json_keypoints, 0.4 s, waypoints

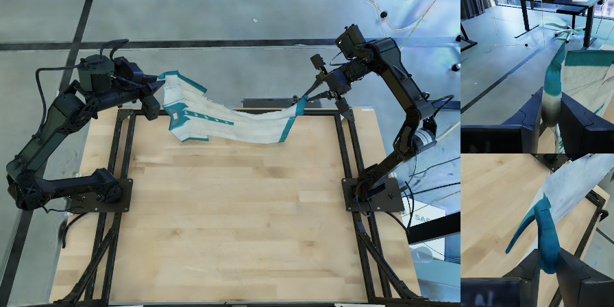R 222 -210 328, -20 77 -60, 78 50 38, 11. L 219 230 402, 60 -71 -36, -79 -61 -11, 12. Camera -298 38 1049, 41 -1 -91, -1 -100 1
{"right": {"points": [246.1, -303.0, 399.6, 209.5, -217.8, 321.8, 234.1, -202.2, 333.6]}, "left": {"points": [146.7, 315.1, 445.1, 206.3, 219.9, 399.9, 231.1, 239.1, 403.5]}}

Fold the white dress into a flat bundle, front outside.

{"right": {"points": [258.9, -302.6, 404.7, 227.0, -214.4, 329.2, 242.7, -204.5, 336.8]}, "left": {"points": [158.4, 315.3, 450.3, 222.7, 223.0, 407.3, 238.5, 235.0, 410.0]}}
